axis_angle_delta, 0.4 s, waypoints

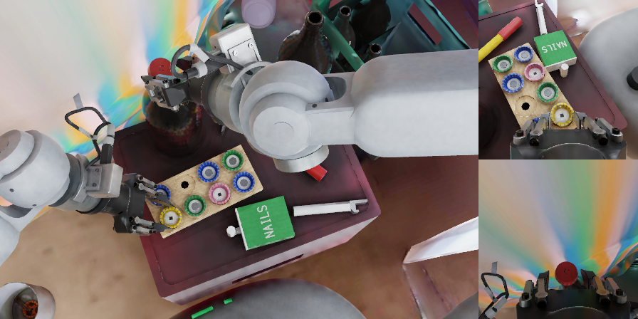R 498 -45 619, 62 34 -71, 24 -94 -23, 50. L 346 22 404, -22 -45 -86, -91 42 1, 36. Camera 136 -25 1389, 25 -10 -96, -36 -93 0

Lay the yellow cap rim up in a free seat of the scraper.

right position: 0.0 -0.1 0.0; rotation: -0.04 -0.87 0.50 0.2; gripper: 0.9
left position: 0.0 0.1 -0.1; rotation: 0.72 0.56 0.42 0.4; gripper: 4.7
